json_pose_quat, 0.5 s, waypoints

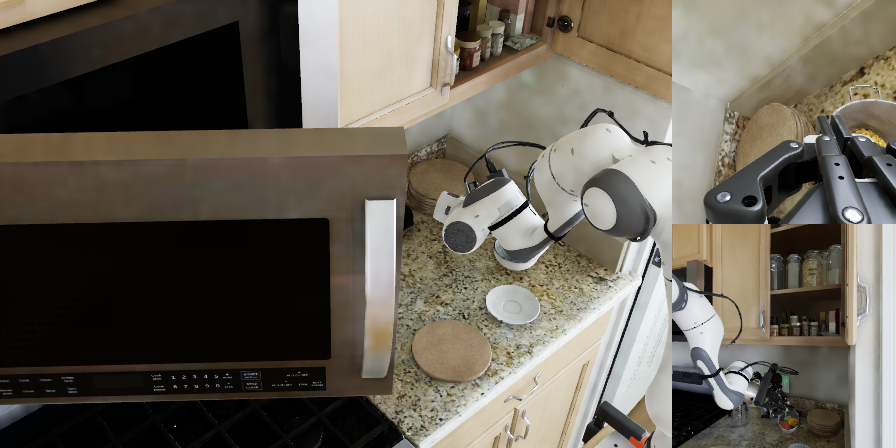R 703 -182 197, 52 -76 -40, -67 -7 -74, 7. Camera -309 922 1353, 64 -42 -65, -55 -83 0
{"arm": {"position": [0.703, -0.182, 0.197], "rotation": [0.008, 0.481, -0.683, 0.550], "gripper": 0.007}}

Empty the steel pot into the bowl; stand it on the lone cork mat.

{"arm": {"position": [0.701, -0.179, 0.189], "rotation": [-0.001, 0.487, -0.689, 0.537], "gripper": 0.000}}
